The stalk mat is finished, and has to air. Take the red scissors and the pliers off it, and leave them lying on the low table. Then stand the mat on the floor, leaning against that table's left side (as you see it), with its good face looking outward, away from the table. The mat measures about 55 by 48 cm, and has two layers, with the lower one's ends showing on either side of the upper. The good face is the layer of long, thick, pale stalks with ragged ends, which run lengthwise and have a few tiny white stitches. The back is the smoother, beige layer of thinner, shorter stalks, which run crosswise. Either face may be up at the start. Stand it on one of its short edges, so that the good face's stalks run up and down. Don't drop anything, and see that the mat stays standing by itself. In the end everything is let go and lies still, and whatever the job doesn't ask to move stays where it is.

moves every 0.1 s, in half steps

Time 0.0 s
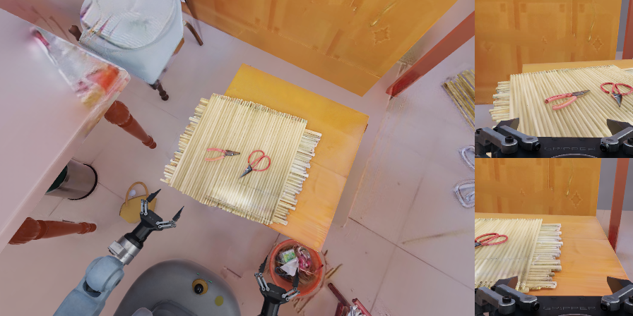C575 R537714222534527590594498465104e476689071 L442710274555524580582500443103e355691134

R498500520496502502486
R497502538492504505486
R493492563491506507475e550546554
R492494573487506507483e564552569
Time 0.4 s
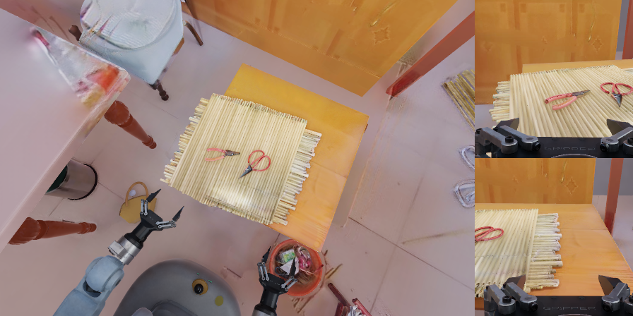C575 R536716230536535586592499461083e480695078 L442710274555524580582500443103e355691134

R486490581488504505489
R492490553494502504500
R494494551492504507485e539530561
R495500561489506507485e596528575
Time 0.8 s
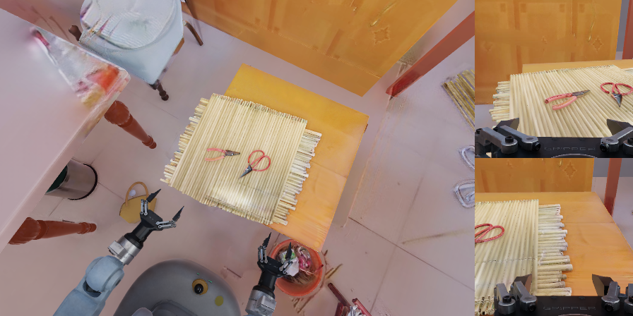C575 R535715241538544582591501458069e490703092 L442710274555524580582500443103e355691134

R490492581488504505489
R494496553490502503500
R496496552490502501488e625486578
R489502563486504505488
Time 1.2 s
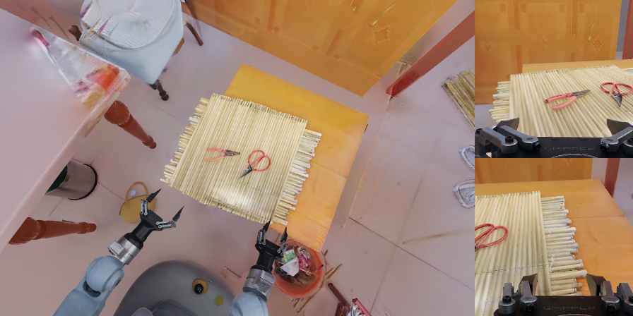C575 R534716253538552576589502454056e515703108 L442710274555524580582500443103e355691134

R494494579486504503492
R496494552492502503500
R488500549492504503500e532488578
R472510556488506505500e522488597
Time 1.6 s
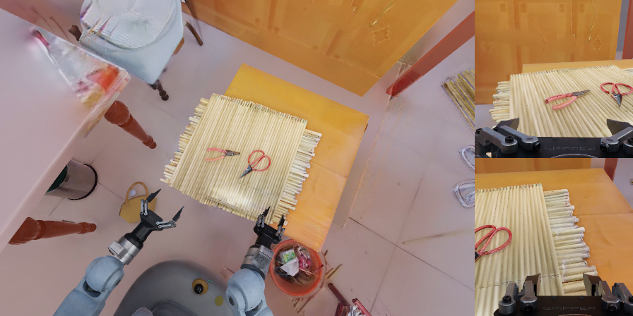C575 R532716262539559571587501451051e526701125 L442710274555524580582500443103e355691134

R465502571488504505500
R461506563488504505500
R454510558488504505500e483490594
R450514556488504505500e483484590
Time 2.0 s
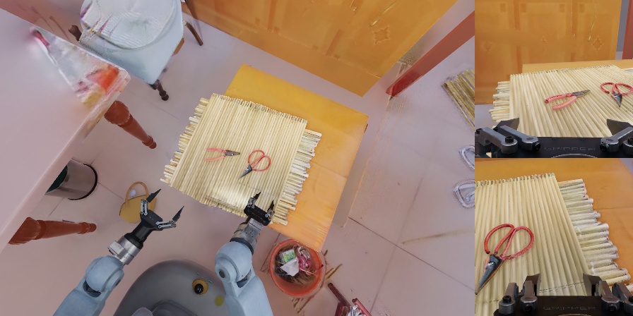C575 R523718276538567564585500448051e523700147 L442710274555524580582500443103e355691134

R471506538494504502500
R467508539494504502500
R461512545490504505500e490476573
R444512557489502507500e489466587
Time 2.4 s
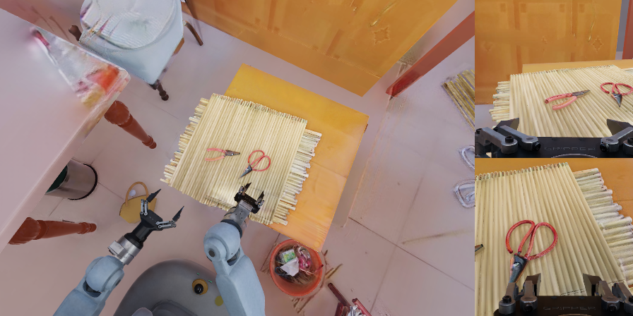C575 R515720285537572559584501446051e519696160 L442710274555524580582500443103e355691134

R477504536492504501500
R475512534494502502500
R479520536494504502500e506468550
R473520540494502502500e512460553
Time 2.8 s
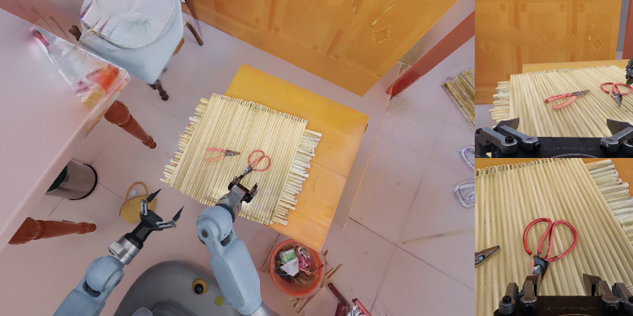C575 R509723291537575555583501444051e518692170 L442710274555524580582500443103e355691134

R487512533496502498500
R486512525496502500500
R487508515e516472527
R493506513e530466524
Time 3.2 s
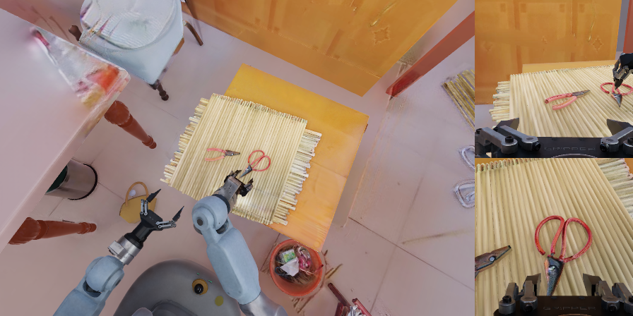C575 R506725296537577553582500443051e519686178 L442710274555524580582500443103e355691134

R505504514
R499508514498500500500
R495510512e516470523
R491506513e522464526
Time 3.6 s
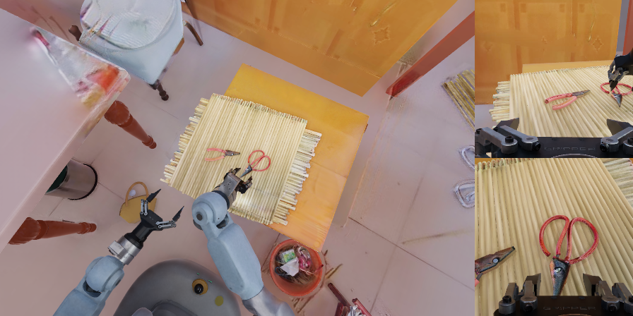C575 R505727299536577552582500443051e522682181 L442710274555524580582500443103e355691134

R503504514
R503506508
R498504504e511480513
R496498502e511480511
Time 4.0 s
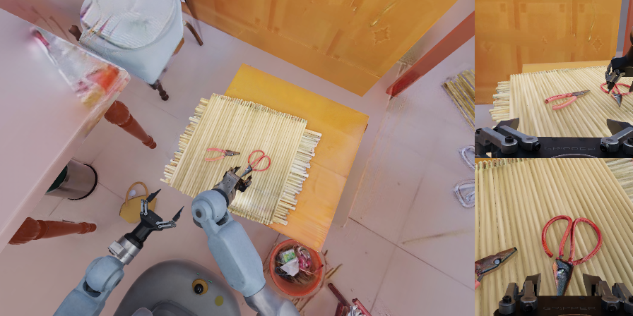C575 R505728300537577552582500443051e524678183 L442710274555524580582500443103e355691134

R506496502
R504500500
hold
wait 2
R504508506
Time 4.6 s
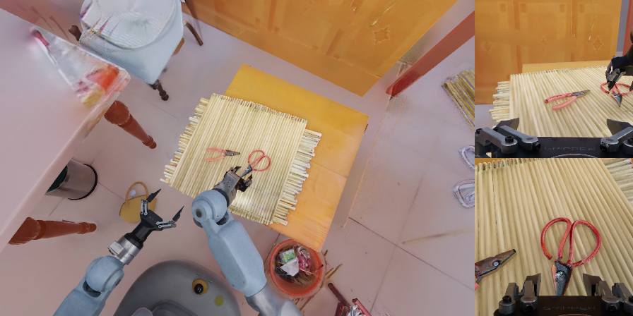C575 R505728300537577552582499443051e525677184 L442710274555524580582500443103e355691134

R507518509
R511528513498502500500e507480513
R509532515e507478515
R515526517
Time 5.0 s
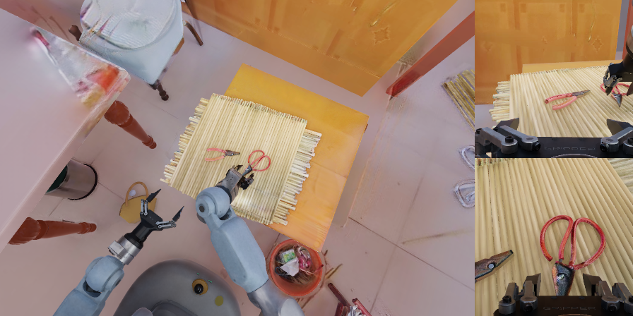C575 R507733303537577551582499442051e526675186 L442710274555524580582500443103e355691134

R511526513
R505514508500500500460
R500506502500500500460
R498506498500500500460
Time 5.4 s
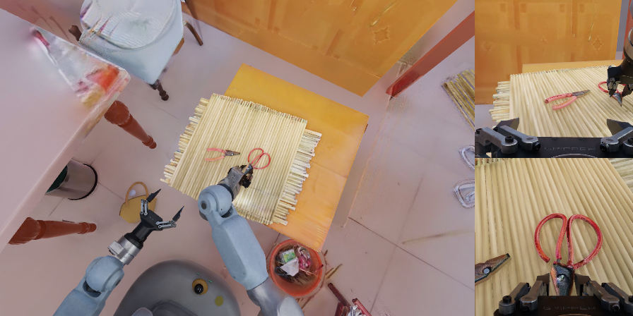C575 R509735305537577552582499442030e525674186 L442710274555524580582500443103e355691134

R498506496498500500471e504494502
R498506496498500500471e504494502
R498506496498500500471
R500468496
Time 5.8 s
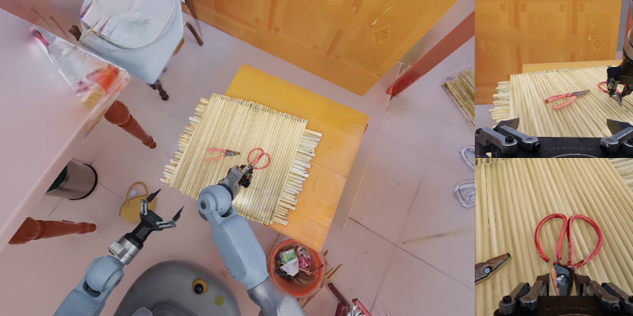C575 R508734304538577551581498442030e526673187 L442710274555524580582500443103e355691134

R500430496
R500436506
R499470508
hold
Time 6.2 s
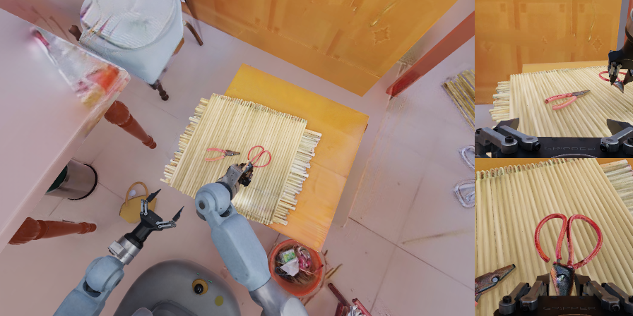C575 R508726304538577551582499442030e527671187 L442710274555524580582500443103e355691134

hold
R526502498500498500490
R548502494
R572502492500496500490
R570498496502494502490e558472475
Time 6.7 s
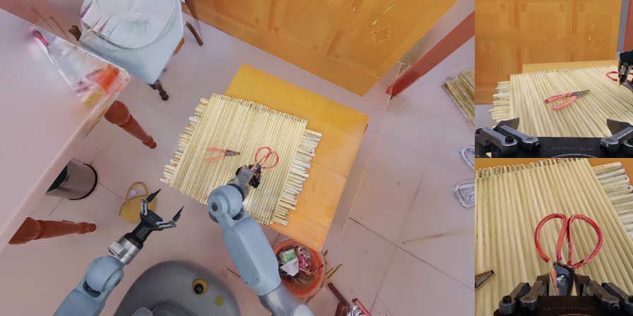C575 R516727303536578552583498444030e532670184 L442710274555524580582500443103e355691134

R576496496502496500490e558466475
R552494498
R546498496500496500490
R554500498500494502490
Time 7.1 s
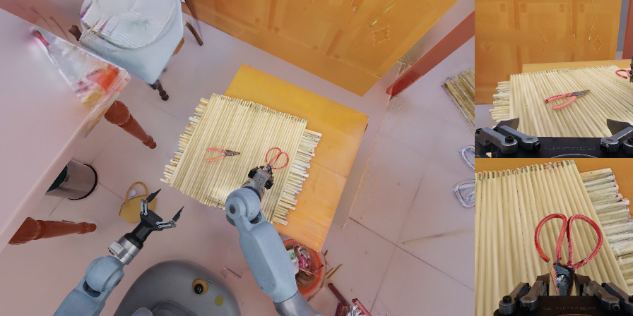C575 R529727302534578553585499447030e541665180 L442710274555524580582500443103e355691134

R584498493500496498490
R554496498e531472486
R552496498e531470488
R560496499502496500490
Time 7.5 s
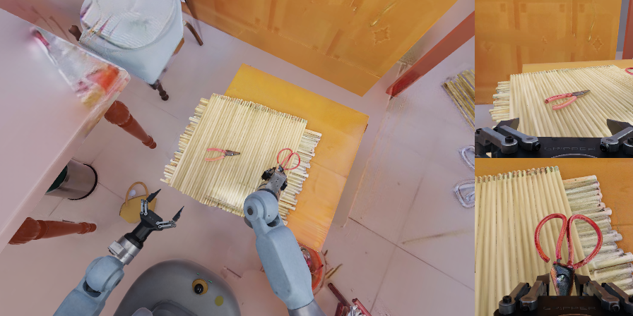C575 R540727302532577554586500449030e548661176 L442710274555524580582500443103e355691134

R584500493500496500490
R560498495
R554498496500498498490
R558498497502494498490
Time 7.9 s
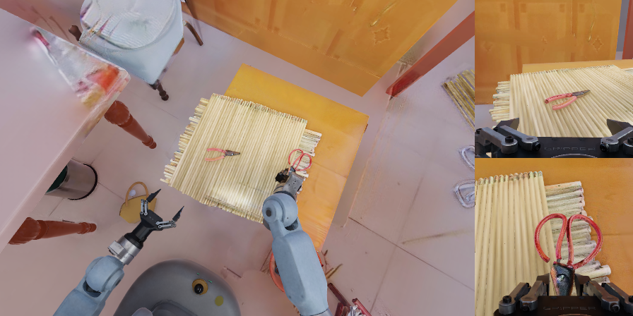C575 R552727301530578555588500452030e553658172 L442710274555524580582500443103e355691134

R584500493500496498490e530462480
R560500495e523462492
R556494498
R560498497500496500490
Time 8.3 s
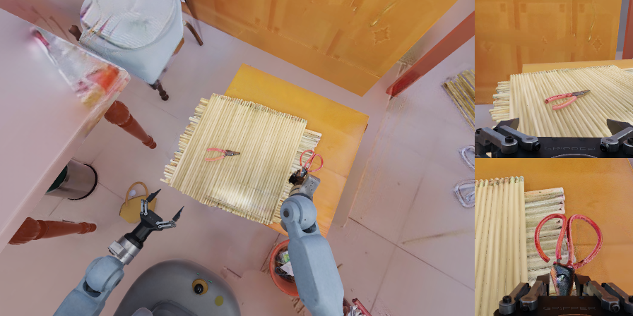C575 R563728300529578556589500455030e557652169 L442710274555524580582500443103e355691134

R586500491500496498490
R564498493
R554506496500498498490e512472497
R554514500e510472501
